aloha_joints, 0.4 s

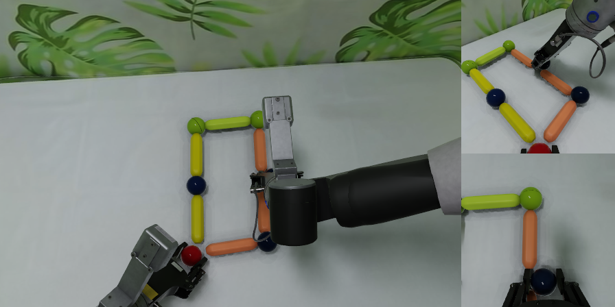R joints 79 26 -118 -103 132 -15 -66, 432 -73 23, 51 -6 -86, -11 -99 1, 35. L joints -10 66 67 -120 -43 9 12, 308 89 23, 53 -58 -61, -74 -68 0, 35. Camera 115 49 830, 42 -6 -91, -14 -99 0
[-0.177, 1.154, 1.176, -2.099, -0.754, 0.159, 0.205, 0.50, 1.375, 0.457, -2.060, -1.793, 2.307, -0.254, -1.151, 0.50]

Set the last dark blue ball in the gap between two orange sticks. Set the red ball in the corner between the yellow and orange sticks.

[-0.190, 1.116, 1.176, -2.080, -0.754, 0.181, 0.202, 0.46, 1.360, 0.415, -2.049, -1.760, 2.316, -0.258, -1.160, 0.46]
